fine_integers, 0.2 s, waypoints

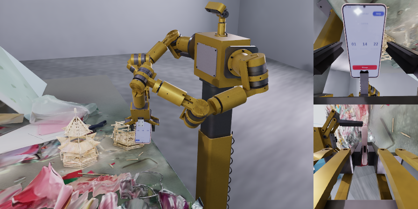R 446 142 217, 30 73 -61, -23 -57 -79, 10. L 472 200 169, -24 -56 -79, 92 -38 -1, 90. Camera 937 1679 869, -32 -88 -34, -94 34 0
44620,14168,21661,-21959,4359,-2139,993,47179,20037,16949,22252,14923,-7619,9020

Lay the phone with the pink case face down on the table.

44620,14168,21661,-21905,4369,-2143,0,47863,21781,19289,22318,14911,-7610,9100
